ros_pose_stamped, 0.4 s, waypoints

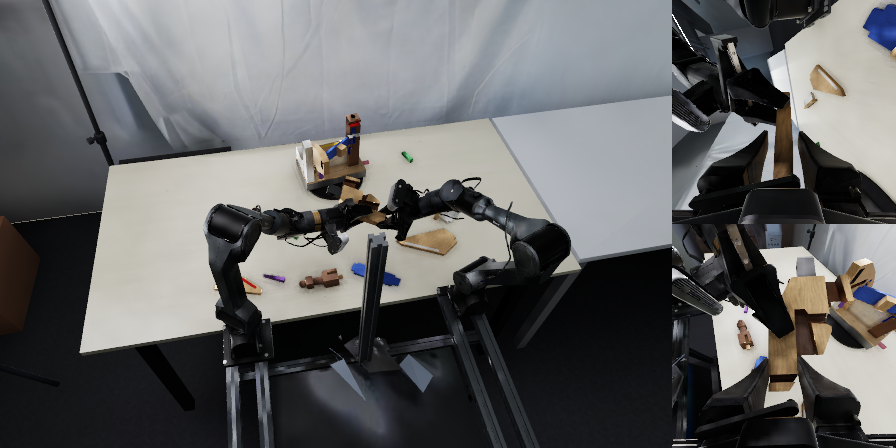R 192 -103 190, 36 66 -66, 92 -37 12, 35. L 210 -56 196, 17 -96 -20, 23 24 -94, 35. Camera -560 166 1146, 62 -12 -78, -18 -98 0
right_pose: {position: {x: 0.1919, y: -0.1034, z: 0.1900}, orientation: {x: -0.742, y: -0.530, z: -0.369, w: 0.180}}
right_gripper: {position: 0.0348}
left_pose: {position: {x: 0.2095, y: -0.0559, z: 0.1965}, orientation: {x: 0.036, y: 0.775, z: -0.615, w: 0.141}}
left_gripper: {position: 0.0354}

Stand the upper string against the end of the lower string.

right_pose: {position: {x: 0.1920, y: -0.1036, z: 0.1900}, orientation: {x: -0.742, y: -0.531, z: -0.369, w: 0.180}}
right_gripper: {position: 0.0218}
left_pose: {position: {x: 0.2101, y: -0.0589, z: 0.1965}, orientation: {x: 0.036, y: 0.774, z: -0.616, w: 0.142}}
left_gripper: {position: 0.0326}
